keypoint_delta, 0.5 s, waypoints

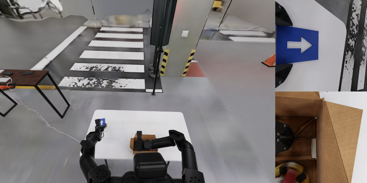R 36 1258 423, 0 97 24, 100 0 0, 3. L -416 1292 688, -16 67 73, 97 0 22, 83. Camera 1299, 1 71 70, 100 -2 0

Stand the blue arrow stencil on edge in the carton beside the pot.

R501501501488500500510500500 L503474489489502496511501501
